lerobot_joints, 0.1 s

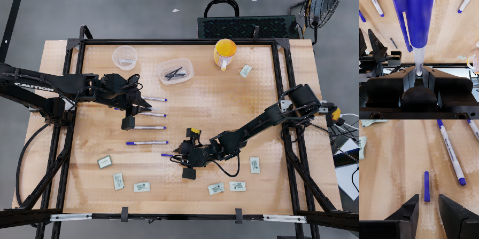R joints 26 116 59 13 22 21, -144 3 33, 7 76 -64, 100 -9 0, 20. L joints 1 71 42 -12 1 1, -3 101 154, -1 -76 -65, 100 -1 0, 8. Camera -309 -17 972, 31 1 -95, 1 -100 -1
{"right_j1.pos": 25.9, "right_j2.pos": 115.8, "right_j3.pos": 58.6, "right_j4.pos": 13.0, "right_j5.pos": 22.4, "right_j6.pos": 21.1, "right_grip.pos": 25, "left_j1.pos": 1.3, "left_j2.pos": 71.0, "left_j3.pos": 42.4, "left_j4.pos": -12.4, "left_j5.pos": 0.9, "left_j6.pos": 0.9, "left_grip.pos": 10}

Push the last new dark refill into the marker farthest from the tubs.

{"right_j1.pos": 26.6, "right_j2.pos": 109.1, "right_j3.pos": 49.0, "right_j4.pos": 16.4, "right_j5.pos": 21.3, "right_j6.pos": 20.1, "right_grip.pos": 26, "left_j1.pos": 1.3, "left_j2.pos": 71.0, "left_j3.pos": 42.4, "left_j4.pos": -12.4, "left_j5.pos": 0.9, "left_j6.pos": 0.9, "left_grip.pos": 0}
